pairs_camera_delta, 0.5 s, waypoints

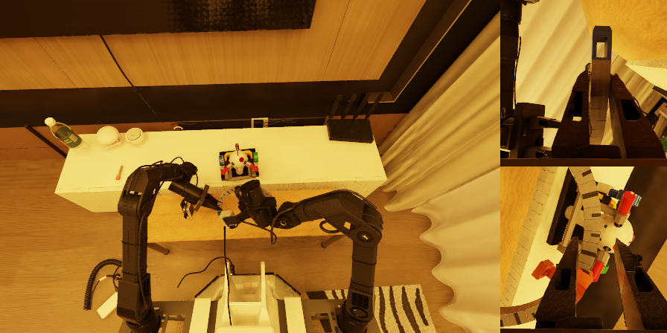R -35 88 841, -40 -28 87, -39 -81 -44, 28. L -116 149 925, 85 47 22, 6 -50 86, 14. Camera 982, 0 -45 -89

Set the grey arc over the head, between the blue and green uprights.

R: position x=-11 y=-6 z=+31 rotation rx=+0.0 ry=-0.5 rz=-0.4 grip=+1 | L: grip=-14
